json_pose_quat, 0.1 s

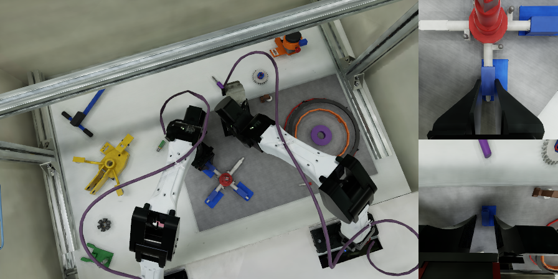R 434 -77 30, 51 -2 -86, 0 -100 2, 43. L 330 50 30, -13 -10 -99, -55 83 -1, 17. Camera 233 70 956, 18 -5 -98, -28 -96 0
{"right": {"position": [0.434, -0.077, 0.030], "rotation": [0.009, 0.965, 0.003, 0.263], "gripper": 0.043}, "left": {"position": [0.330, 0.050, 0.030], "rotation": [0.079, 0.288, -0.954, 0.030], "gripper": 0.017}}

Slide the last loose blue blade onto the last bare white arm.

{"right": {"position": [0.435, -0.078, 0.028], "rotation": [0.003, 0.966, 0.009, 0.259]}, "left": {"rotation": [0.078, 0.288, -0.954, 0.030], "gripper": 0.000}}
